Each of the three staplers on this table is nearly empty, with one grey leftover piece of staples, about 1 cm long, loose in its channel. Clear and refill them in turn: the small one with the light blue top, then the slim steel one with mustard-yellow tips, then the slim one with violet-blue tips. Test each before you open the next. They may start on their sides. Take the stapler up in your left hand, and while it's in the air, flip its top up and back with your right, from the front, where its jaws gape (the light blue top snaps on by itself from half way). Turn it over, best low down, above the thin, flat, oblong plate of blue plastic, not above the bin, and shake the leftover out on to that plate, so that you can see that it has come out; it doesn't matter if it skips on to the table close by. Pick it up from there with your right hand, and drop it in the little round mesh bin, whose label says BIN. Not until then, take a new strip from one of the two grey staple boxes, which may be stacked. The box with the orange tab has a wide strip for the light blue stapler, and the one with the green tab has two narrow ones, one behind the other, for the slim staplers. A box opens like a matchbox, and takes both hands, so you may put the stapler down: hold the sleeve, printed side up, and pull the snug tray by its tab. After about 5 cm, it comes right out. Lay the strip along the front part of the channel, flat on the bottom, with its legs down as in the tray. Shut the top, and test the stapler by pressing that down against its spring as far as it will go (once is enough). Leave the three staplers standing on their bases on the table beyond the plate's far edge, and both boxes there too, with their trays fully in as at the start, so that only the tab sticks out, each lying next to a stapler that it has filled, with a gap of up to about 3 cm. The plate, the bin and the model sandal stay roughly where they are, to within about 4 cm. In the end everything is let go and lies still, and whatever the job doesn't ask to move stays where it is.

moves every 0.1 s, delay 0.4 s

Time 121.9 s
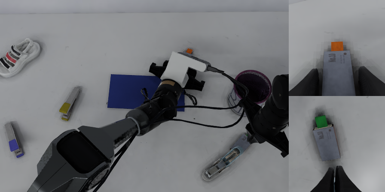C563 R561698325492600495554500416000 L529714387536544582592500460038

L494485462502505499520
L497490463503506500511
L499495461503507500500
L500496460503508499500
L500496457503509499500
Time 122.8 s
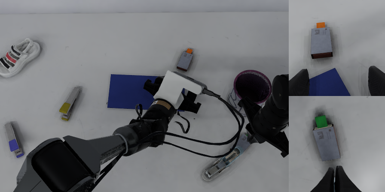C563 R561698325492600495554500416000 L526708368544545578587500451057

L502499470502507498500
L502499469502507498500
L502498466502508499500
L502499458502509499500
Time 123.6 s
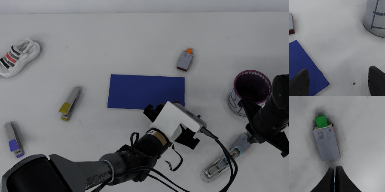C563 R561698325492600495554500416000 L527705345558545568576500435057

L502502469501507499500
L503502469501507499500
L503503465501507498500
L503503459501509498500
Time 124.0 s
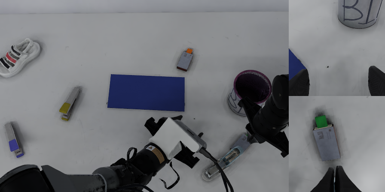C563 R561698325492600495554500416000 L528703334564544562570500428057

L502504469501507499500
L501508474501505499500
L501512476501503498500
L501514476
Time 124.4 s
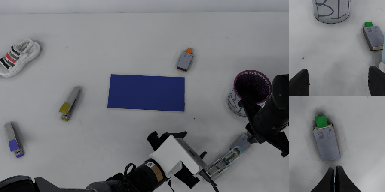C563 R561698325492600495554500416000 L529702323570544556562500422057

L500514480501501498500
L498515485
L497516489
L496516491
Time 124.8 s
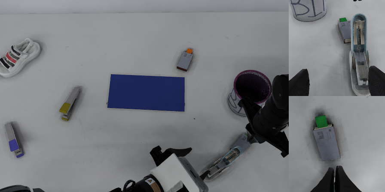C563 R561698325492600495554500416000 L531702313575542551556500417057

L496515495
L496515498500499502500
L496515500
L497513501
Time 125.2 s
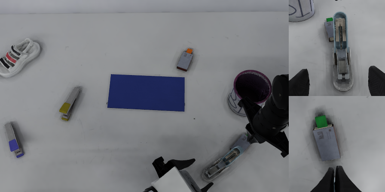C563 R561698325492600495554500416000 L532702307577540549554500416057

L497511501500499501500
L499509502
L500507502501499500500
L500507502
L500507502
L500507502
L500507502
L500506502
L500505501
L500503501
hold
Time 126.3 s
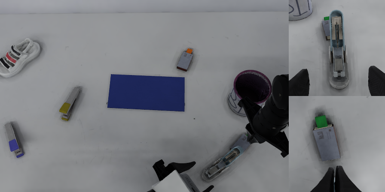C563 R561698325492600495554500416000 L532702306577540549554500416057

hold
hold
hold
R500507500 L505505502499500500489
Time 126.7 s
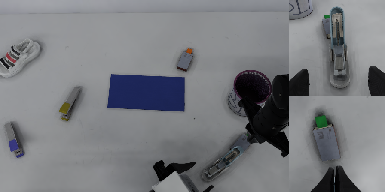C563 R561698325492600495554500416000 L532704306577540550554500416057

R500515500 L509510505499500500489
R499520500 L512514507499500500494
R499520500 L512514508
R499512501 L513513508
R499506500 L513512509
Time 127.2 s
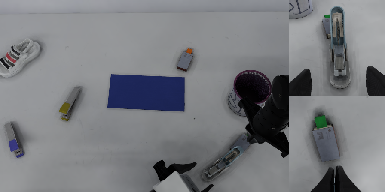C563 R562699325492600495554500416000 L533705307577540550554500416050

R498501501 L512511509
L510510509
L506504506
L503499504
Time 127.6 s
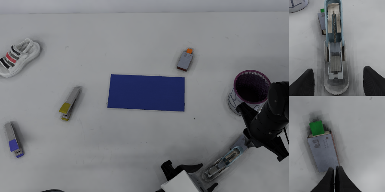C563 R562704325493600495553500415000 L537710308576541550555500416047

L501498502
L500498502
L500497502500500499468
L500498502500500499468
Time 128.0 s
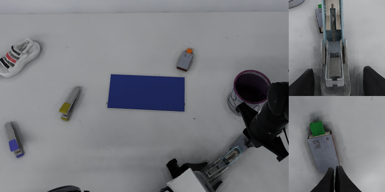C563 R562705325492600495553500415000 L540714310577541550555500416047

L500498501500500499481
L500498501500500499488
L500498501500500499488
L500498501500500500488
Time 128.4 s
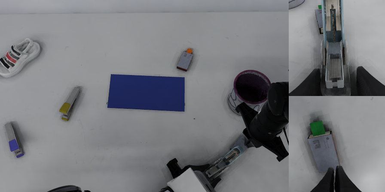C563 R562705325492600495554500416000 L540714310577540550555500416031

R494499496
R488498492
R485494489
R485489488
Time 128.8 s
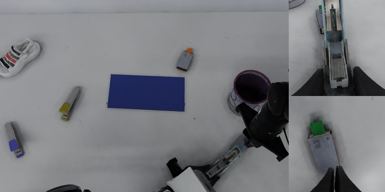C563 R562705325492600495554500416000 L540714311577540550555499416027

R485487487
R484488484
R484491482
R483494482
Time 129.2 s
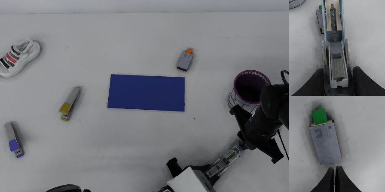C563 R558704323492600495555500416000 L540714311577540550555499416027

R483497482
R483500483
R484504484
R485507485
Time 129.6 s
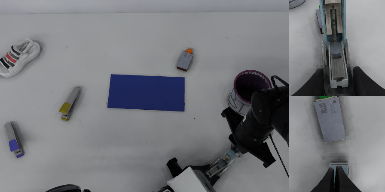C563 R552701320492600496555501416000 L540714311577541550554499416027

R487510488
R489510491
R491509493
R494509495
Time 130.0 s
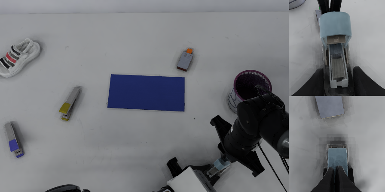C563 R546701315493600495555500417000 L540714311577540550554500416027

R496510496
R498511496
R499510496
R499510497
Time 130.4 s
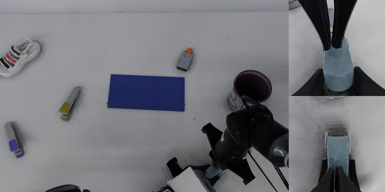C563 R542704312493600496555501417000 L540714311577541550554500416027

R499511497
R500511496
R500509496
R501508497
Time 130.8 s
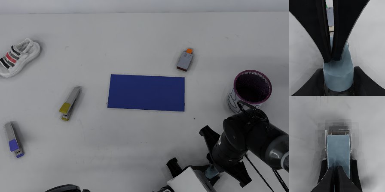C563 R541706312492600496555501416000 L540714311577541549554500416027

R501507497
R502507497
R502507497
R502506497
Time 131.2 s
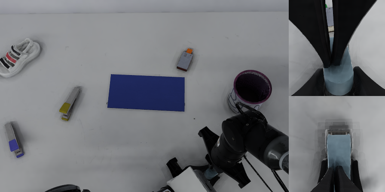C563 R540707312492600497555501416000 L540714311577541549554500416027

R502506497
R502506497
R502506497
R502506497
R502506497
R502506497
R502506497
R502506497
R502506497
R502506497
R502506497
R504496498
R506486500
R508477501
R508469502
R521469502502500500530 L499490503
R533471505505500501530 L497484505500498501490
R540475505507499501519 L495480507
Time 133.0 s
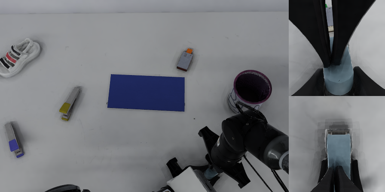C563 R540706312492600496554501416000 L540714311577541549554500416027

R542479502507499500500 L493482518499495502490
R543481500507499499500 L490486529498493503490
R543482499507499499500 L488488537498491503490
R532486499505499499500 L490494528498493503490
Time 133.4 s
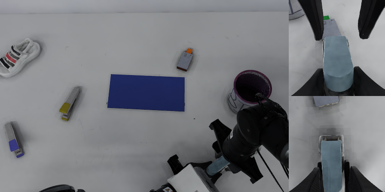C563 R546698313491600498553503415028 L541709312578538551555499416027

R520491499503498499500 L490497528498493503490
R510495499 L489498531498493502490
R506496499 L487497537499492502490
R504496499 L489499530499494502490
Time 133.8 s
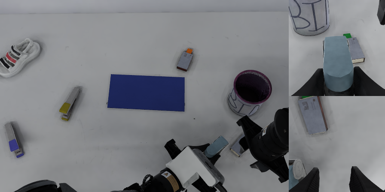C563 R558693313490599505552510415029 L539702321573537557562499421027

R504496499 L489502530499494503490
R504496498 L488505532498494503490
R503497498 L486506538498493503490
R502498499 L489508529497495503490
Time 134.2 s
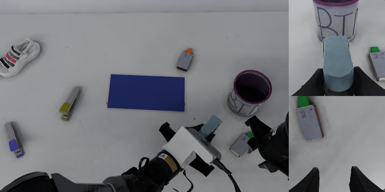C563 R561692313490599506553511416029 L536698333568536564568499427027

L489508529497495503490
L489508531497495503490
L487506537498494503490
L489506528498495503490
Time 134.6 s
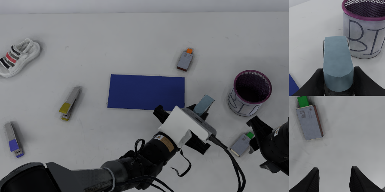C563 R562692313490599507553511416029 L533696344563535569574499433027

L489506529498495503490
L489505532498495502490
L487504538498494502490
L489504528497495502490
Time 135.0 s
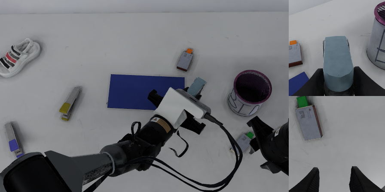C563 R562691312490599507553511416029 L529696356558535574579499438027

L490506528497496502490
L489508531498496502490
L488509537498495502490
L490508527498496502490
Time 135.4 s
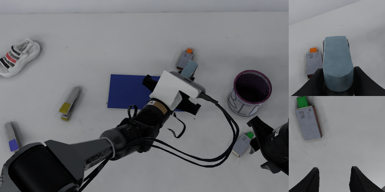C563 R562691312490599507553511416029 L526695367553534578583499444027

L491513525498497502490
L491516526498497502490
L491518528498497502490
L493513519498499502490
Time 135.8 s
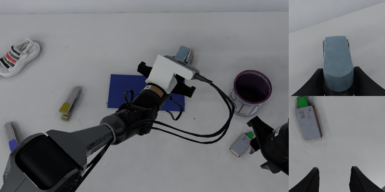C563 R562691312490599507553511416029 L522697378547535581587499450027

L495513510498499502490
L498515504
L500510501
L500510500
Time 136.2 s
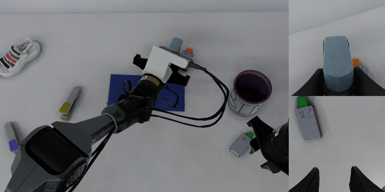C563 R562691312490599507553511416029 L519702387543535583589499455027

L500507500
L500506500499501500490
L500506499
L500505499
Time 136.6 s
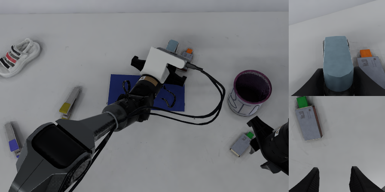C563 R562691312490599507553511416029 L518708389541538583590500456027

L500504499499501501490
L500503498
L500503498499501502490
L500503498
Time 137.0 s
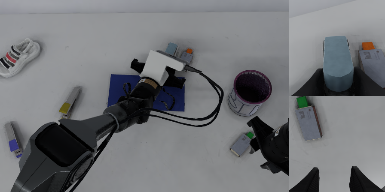C563 R562691312490599507553511416029 L518711389541538583590499456027

L500502497
L500500498
L500499498
L500499497
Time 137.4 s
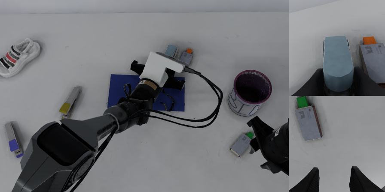C563 R562691312490599507553511416029 L517713389541539583590500456027

L500499497
L500499498
L500499498
L500499498
L500499498
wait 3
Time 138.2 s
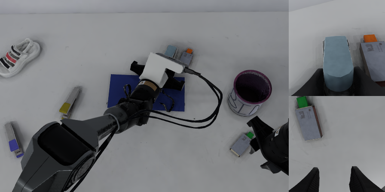C563 R562691312490599507553511416029 L517714389540539583590500456027

hold
hold
L500500500499500500514
L500500500499500500510
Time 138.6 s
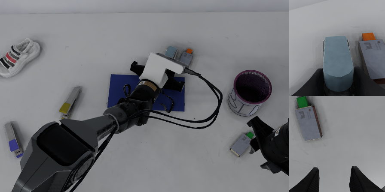C563 R562691312490599507553511416029 L517714388541540582589500455027

L500500500500500500506
hold
hold
hold
